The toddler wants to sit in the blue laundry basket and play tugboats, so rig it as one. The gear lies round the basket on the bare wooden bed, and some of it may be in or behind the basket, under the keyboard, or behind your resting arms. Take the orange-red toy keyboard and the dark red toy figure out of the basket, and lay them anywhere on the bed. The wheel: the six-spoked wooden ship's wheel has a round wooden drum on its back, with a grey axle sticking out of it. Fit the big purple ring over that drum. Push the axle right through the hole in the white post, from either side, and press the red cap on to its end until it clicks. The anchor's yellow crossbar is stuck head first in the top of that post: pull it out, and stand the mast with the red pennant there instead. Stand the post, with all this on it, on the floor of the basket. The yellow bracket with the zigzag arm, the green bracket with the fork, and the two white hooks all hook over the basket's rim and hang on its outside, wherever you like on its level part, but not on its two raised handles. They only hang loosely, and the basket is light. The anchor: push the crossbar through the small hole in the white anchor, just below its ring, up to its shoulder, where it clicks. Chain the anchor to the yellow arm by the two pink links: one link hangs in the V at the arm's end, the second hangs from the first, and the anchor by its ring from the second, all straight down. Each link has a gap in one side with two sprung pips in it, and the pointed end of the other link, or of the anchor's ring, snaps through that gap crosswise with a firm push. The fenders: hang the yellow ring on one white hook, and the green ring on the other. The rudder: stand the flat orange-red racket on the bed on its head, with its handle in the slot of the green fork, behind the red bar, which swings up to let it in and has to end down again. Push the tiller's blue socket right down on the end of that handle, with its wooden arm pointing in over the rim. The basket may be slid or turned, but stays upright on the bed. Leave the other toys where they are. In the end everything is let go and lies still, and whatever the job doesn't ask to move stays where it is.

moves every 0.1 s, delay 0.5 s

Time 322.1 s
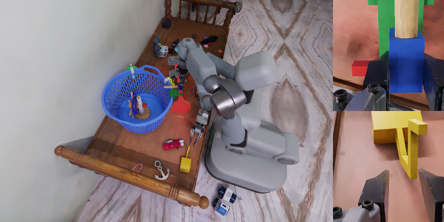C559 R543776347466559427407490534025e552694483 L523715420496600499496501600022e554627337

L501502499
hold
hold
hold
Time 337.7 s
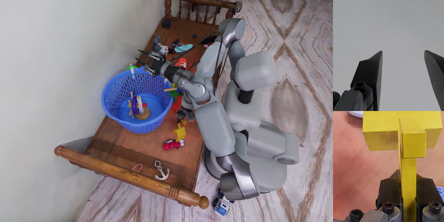C559 R517733371476596484421471446007e583630453 L467618387416498554467582452033e562655269

R491481515511492503494e499500500 L495514471507490490500
R492483512508495503494e496503503 L496511477505493493500
R494484508507494503494 L498514478504493493500
R492482514510492504494 L499519473506491490500
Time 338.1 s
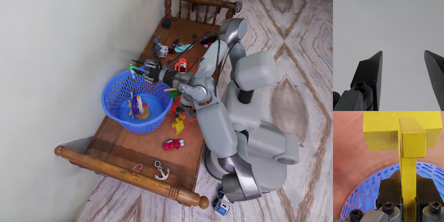C559 R514726376472596494427475436007e585629451 L464623377410505544483587455033e563655268

R493484511509494503494 L500515478505493492500
R492484512509494503494 L499515477505493492500
R491481515511492504494e505497495 L499519473506491490500
R492483512509494503494 L499515477505492492500
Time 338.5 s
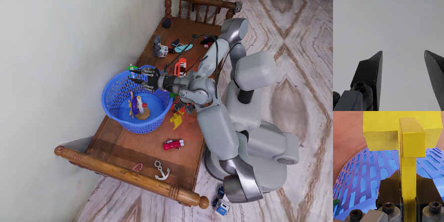C559 R511719381468595504436482426007e586628450 L461629367407514533500592461033e564656266

R493484510508494503494 L499514477505492492500
R491481514511492504494 L498519473506491490500
R494484512509494503494 L498514477505493492500
R497493505504498501494 L499516477506492492500
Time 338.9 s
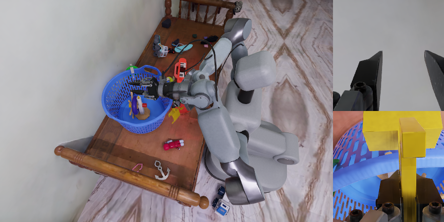C559 R507712387462591515445491417007e589626447 L461638357406525524518594470033e566657265

R499499502 L500520474508490490500
Re506497494 L500515481506493492500e511495500
Re507496494 L500515483507493492500e542472509
L501520479509490490500
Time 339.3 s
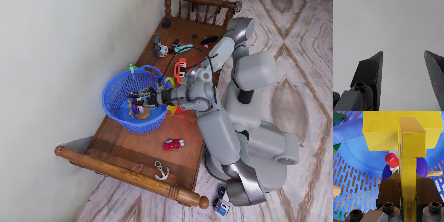C559 R505705392456587522454499411007e591625446 L460645348408536515532592478033e567657265

L501522471509486490500
L502524478511487490500e542468527
L504523483511488490500
L505524488512489490500
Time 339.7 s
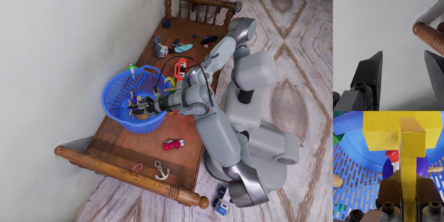C559 R505704392456587523454500411007e593624445 L461656340414549510549587495033e576652268

L506523495513490491500e523480527
L507523498513490492500e521482527
L509524502514490492500
Re504498497 L511525507514491492500
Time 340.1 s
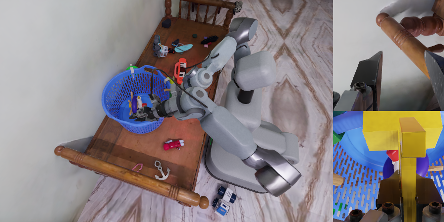C559 R504705392456587523454500411007e593624444 L463667334422562506562577519033e592639277

Re505498497 L511525510514491492500e512489521
L511525510514491492500e512489520
L510525509514491493500
L511526510514491493500
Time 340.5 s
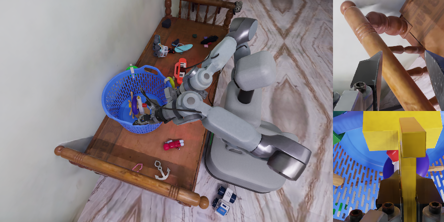C559 R504705392456587523454500411007e593624444 L465676335428569509566563540033e598633286

L512527512515492492500e507494512
L512526511515492492500e508492518
L506515503508495496500
L506515504506495496500
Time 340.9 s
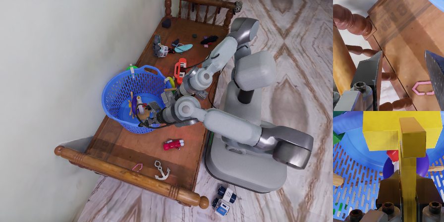C559 R504705392456587523454500411007e594624443 L470688341435575517565542564033e602629293

L507515508509494495500e505491521
L507517507509495495500e506490525
L504510501504497497500
L504509502503498498500
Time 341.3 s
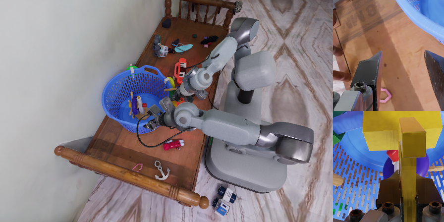C559 R504705392456587523454500411007e594624443 L474696344440577524561525575033e603627297

L504508505505498498500
L504509504505498497500e501496511
L503507503504498498500e501496512
L502507502503498498500
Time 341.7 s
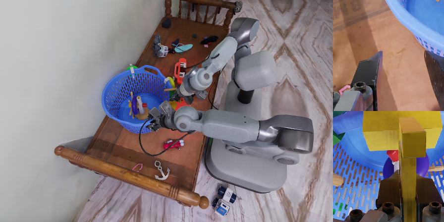C559 R504705392456587523454500411007e594624443 L476702347443577528557512581033e605625302

L503507503504498498500
L502506503504498498500
L502505503503499499500
L501502501
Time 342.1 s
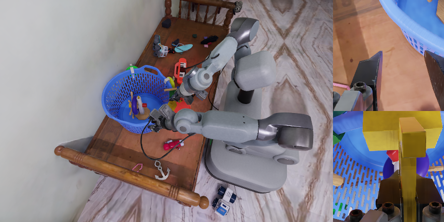C559 R504705392456587523454500411007e594624443 L478704349444577531555506584033e605625304

hold
hold
hold
hold
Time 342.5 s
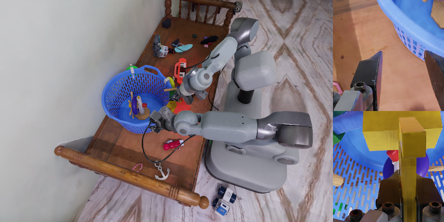C559 R504705392456587523454500411007e594624443 L478707350445577534552500585033e605624305

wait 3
R498502500
R496504501
R494505502500500501494
R494506502
R496507502500500501494
R495507503501500501494
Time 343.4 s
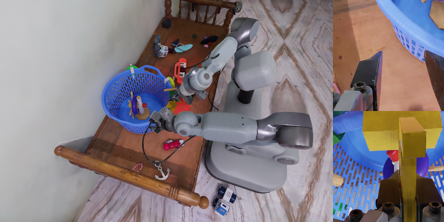C559 R504705392456587523454500411007e594624443 L479707350445576534552500585033e605624304

R496505503
R498506502500500501494
R498507501
R499508502e492504506
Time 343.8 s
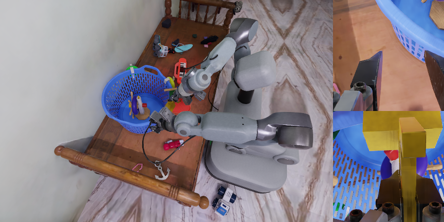C559 R502707393455586523454499411007e593624443 L479707350445576534552500585033e605624304

R498508502e490505506
R499508500500500500494
R499507500
R499506500
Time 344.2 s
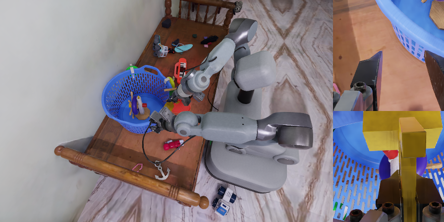C559 R501709393453585523454499411007e592624443 L479707350445576534552500585033e605624304

R501506501501500501494
R501507500501500502494e495503504
R503508500502499502494e494503504
R504509498
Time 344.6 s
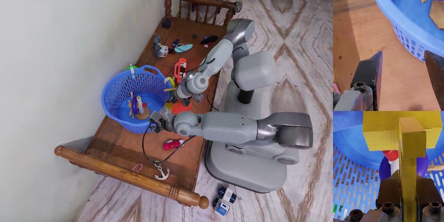C559 R500711393453585523454499411007e590625444 L479707350445576534552500585033e605624304

R503508499501500502494
R502508499
R503507499
R501503500501500501514e495503504
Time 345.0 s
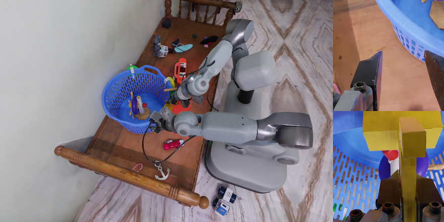C559 R500714393451584525455499411007e589626444 L479707350445576534552500585033e605624304

R501502500500500500512e495503504
R502502499500499499510
hold
hold
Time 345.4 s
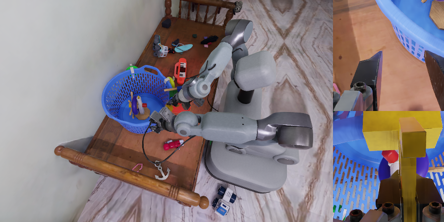C559 R500716393449582525454499411007e588626444 L479707350445576534552500585033e605624304

hold
hold
hold
hold
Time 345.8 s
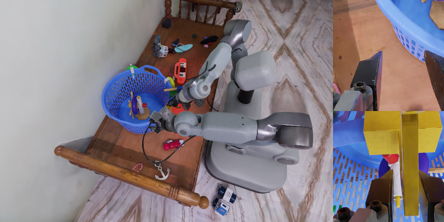C559 R501717393449582526455500411018e587626445 L479707350445576534552500585033e604624305

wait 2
R500487500 L496504515500501500492
R500474500 L491507529500503501492
R499473499 L492508527500503500494
R497473502 L491507526500503500500e479498499
R497470505 L488507530500503501500e475499497
R495467506 L490508535501504501500
R491472512 L490508534501504501500
R488476518e510497505 L489508533501504501500
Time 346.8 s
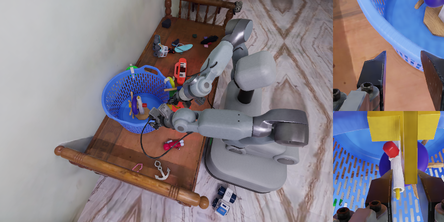C559 R501710393449582526455500411018e589626446 L476709358446576536555499584026e599623307

R486478522e511497504 L489508533500504501500e469503497
R486479524 L489508533500504501500e466505493
R485480525 L490508536502504501500
R485481525 L489508534501504501500
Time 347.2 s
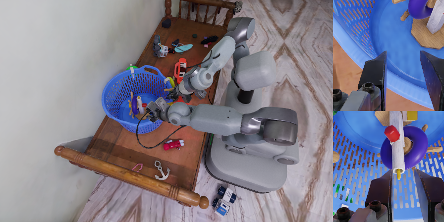C559 R498698397449582525456500410018e593625448 L471712373446574540560499580026e588623307

R485482524e505499504 L489509533500504500500e467506504
R485482525e507498501 L489508534501504501500e465509499
R487482523 L491507532502504501500
R491488515 L494505520
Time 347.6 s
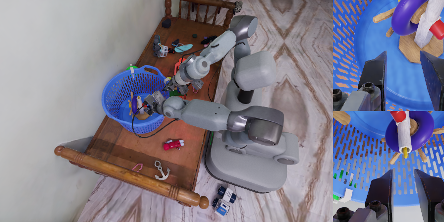C559 R494690405449582525456500410018e595625450 L467714385447572544563500577026e578623308

R496495507 L494504516e481507499
R499500502e505497494 L494504517500501500500e479509497
Re507496492 L496504517501503500500
L495503512
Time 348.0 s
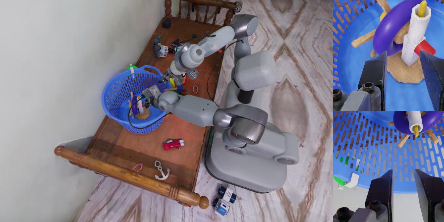C559 R488683414449582525456500410018e596625452 L463718398449571548568500574026e567625310

L496502510
L497502510e487506498
L497502508500501500500e486508495
L498503508
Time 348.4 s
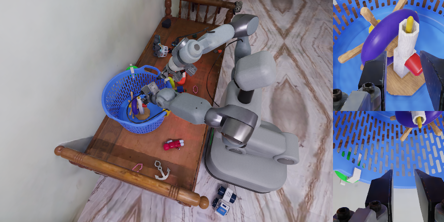C559 R487682415449582525455500411018e597624452 L461719404449571549569500572026e560627311

Re504498495 L497502508
Re505497495 L497502507500501500500
L498501504e493504497
L499501502e495504496
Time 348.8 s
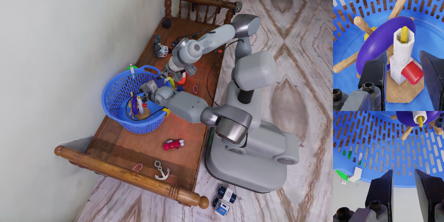C559 R487682416449582525455500411018e598624451 L460720407449570550570500571026e556629311

hold
hold
hold
hold
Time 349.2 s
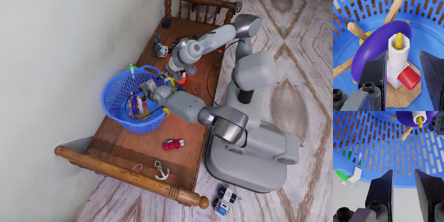C559 R487682416449582525455500411018e599623450 L459720409450570551571500571026e554630311

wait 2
L495511504
L491522508500501500500
L490527509
L491522509e477513504
L492517509500501500500e479513501
L496509506
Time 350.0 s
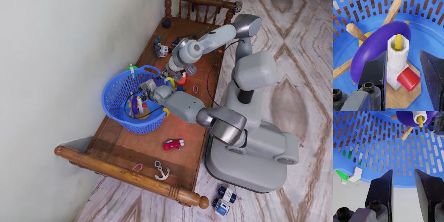C559 R487682416449582525455500411018e599623450 L458721410450570551571500571026e551631311

L495506505
L494505506
L495507506
L496506505
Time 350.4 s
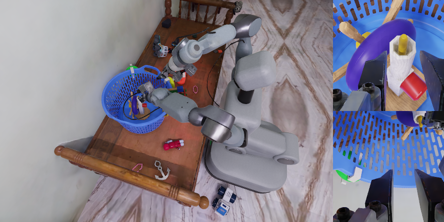C559 R487682416449582525455500411018e599623450 L455731414451571551572500570026e544635314

L496505505e491507499
L496505505e490508498
L497505505
L497504503
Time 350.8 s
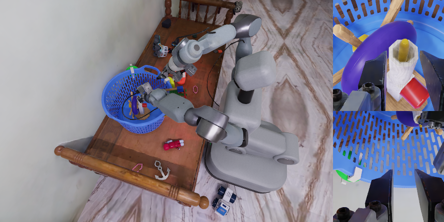C559 R487682416449582525455500411018e599623450 L452734416451570551572499569026e540637315

L498502502
hold
L500499501500500500473
L500499501500500500473
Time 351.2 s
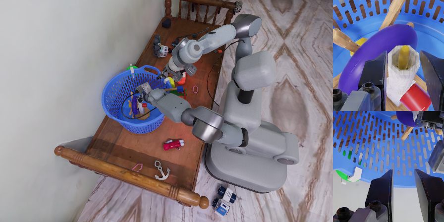C559 R487682416449582525455500411018e599623450 L451736417451570551572499569026e537639316

L500500501500500500484
L500500501500500500492
L500500500500500500492
L500500500500500500492
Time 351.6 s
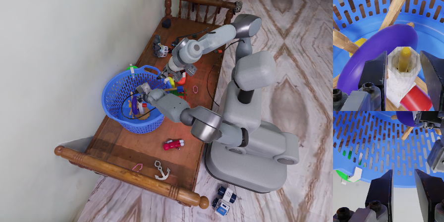C559 R487682416449582525455500411018e599623450 L451736418451570551572500569015e537640316

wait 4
R499500499492501500516 L500488500
R499500497483501500516 L500476500
R498499500480501500511 L499467502
R498501498481500499500 L499467502
R499502497481500499500 L499467501e508497492
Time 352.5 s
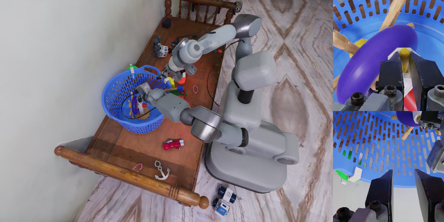C559 R487682416449582525455500411018e599624452 L451736418451570551572500569008e537639316

R499501498481500499500 L499467501e507497492
R499501498481501499500 L499467501
R499501497481501499500 L499467501
R499502498484500500500 L503465495504501501492
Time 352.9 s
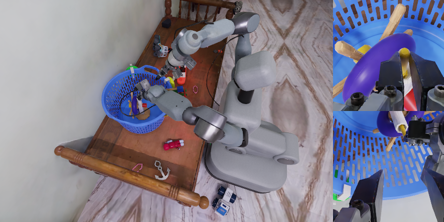C559 R486682414450586504454477414034e600626461 L451727418451571551572499570008e540637315

R499502499486500500500 L506464489508502501492
R501502498487500499500 L508467484509502501492
R500501498488500499500 L512473481510503500492
R499501498488500499500 L514474479512504500492e519508460
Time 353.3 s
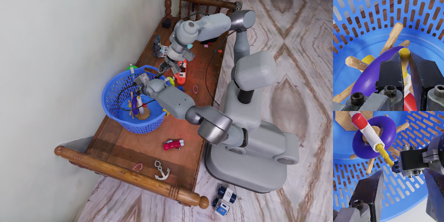C559 R485682413450584478453452426034e600632474 L451713417451570552572499569008e544636310

R500501498487500499500 L513476477513503501492e520510461
R500501499487500500500 L514476476512503501492
R500502498487500500500 L515477477513503500492
R500502497488500499500 L514475478513503500492
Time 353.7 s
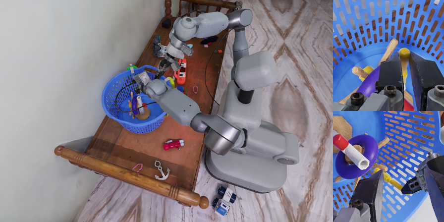C559 R485682412451579464453441434034e601636482 L454702412453563561575491566008e549637300

R500502498487500499500 L515476478513503500492
R500501498486500499500 L514475478513504501492
R500502499488500499500 L513478481512504501492e515523473
R500501498487500499500 L513477480514503500492e514525474
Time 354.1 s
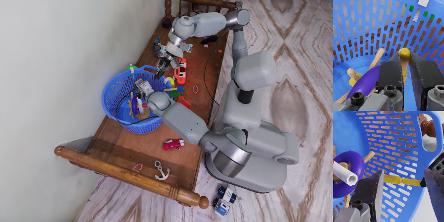C559 R485682412451571450453430447034e602642489 L459691403455550574577480560008e556644283

R500501497485500499500 L513476479515503501492
R500502499488500499500 L510482483512503501492
R501502498489500499500 L510484488512503500492
R501500498488500500500 L509485489512503500492
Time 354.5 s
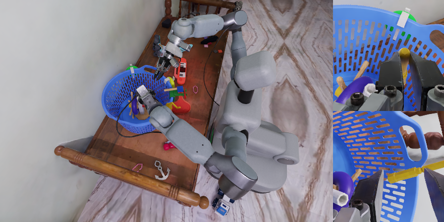C559 R484682411451561438452422461034e602648495 L465682394460535584581470551008e561655269

R501502499489500500500e500519514 L507488490511503501492
R501503499493500499500e499513509 L505492494507502501492
R500501498491500499500 L505494495509503500492
R500499498488500500500 L506492495512504501492e498521493
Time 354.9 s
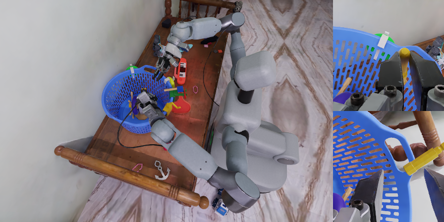C559 R484681410451549427451416477034e603654501 L469673387463518591583461541008e565666260

R500503500489500499500 L503496495511503500492
R501503499494500499500 L502499498506501500492
R500501498490500499500
R499499498483500500500 L502501501
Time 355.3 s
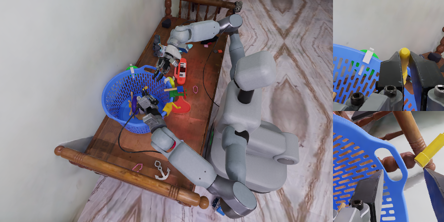C559 R483681409451538421451414489034e603659505 L471669384467505594585457532008e565676255

R499504499481500499500
R500503498481500498500
R501502497481500499500
R500502497482500499500e493530510
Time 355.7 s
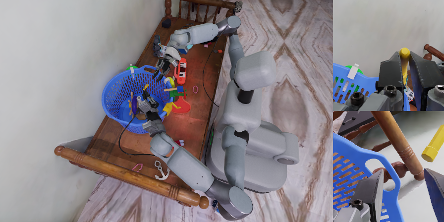C559 R483680408451526417451413502034e603665508 L472668383469495595585454526008e564681254

R500503497482499499500e492532509
R500500498481500499500
R500502498481500499500
R501502497481500499500
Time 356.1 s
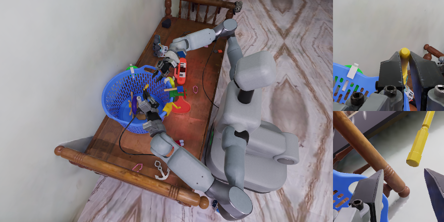C559 R482680408451499413450418529034e601674512 L472668383469495595585454526008e564682254

R501504497489499499500e492522503
R502503496e498514503
hold
hold
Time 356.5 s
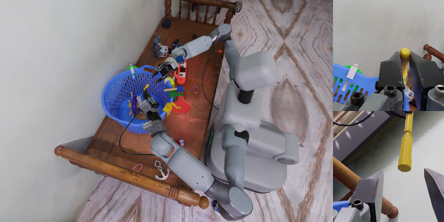C559 R481679408450478416450428548034e598683514 L472668383469495595585455526008e565682254

hold
hold
R492499494
R485497487
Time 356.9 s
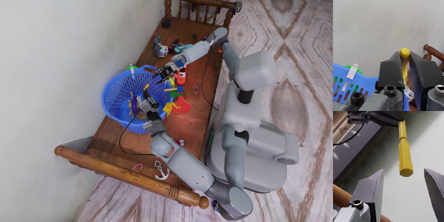C559 R482680406451470418449434555034e595688514 L472668383469495595585455526008e565682254

R485495483501500501500
R487495486e483511495
R490496488e486516497
R495497494
R497497494
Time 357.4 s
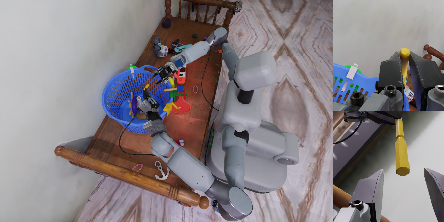C559 R478680403451471418449433554034e592689513 L472668383469495595585455526008e565682254

R496498493
R496497491e491510498
R496497493e492512498
R497497494
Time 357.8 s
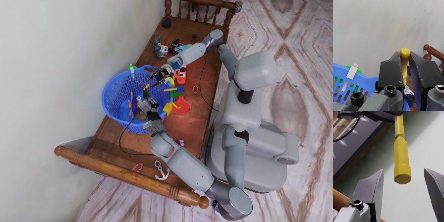C559 R475678399451471418450433554034e587691511 L472668383469495595585455526008e565682254

R497498493
R497498494
R499499497
Re498506500
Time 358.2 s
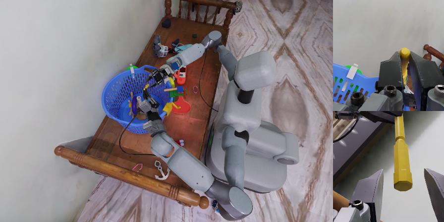C559 R473677397451471418450433554034e584693510 L472668383469495595585455526008e565682254

R500499499500499500467e498506500
R500500500500499500467
R500499500499500500478
R500499499499500500488
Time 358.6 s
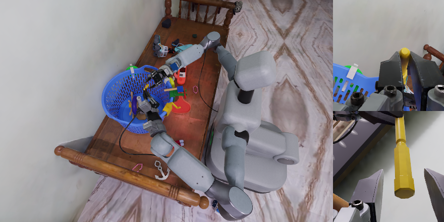C559 R472677395451471418450433554034e583694510 L472668383469495595585455526008e565682254

R500499499500500500488
R500499499500500500488
hold
hold
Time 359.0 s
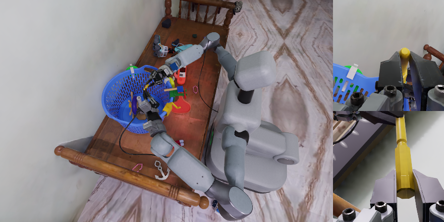C559 R472677395451471418449433554013e582695510 L472668383469495595585455526008e565682254

hold
hold
L500500500500501500514
L500500500500501500513
L500501500500500500511
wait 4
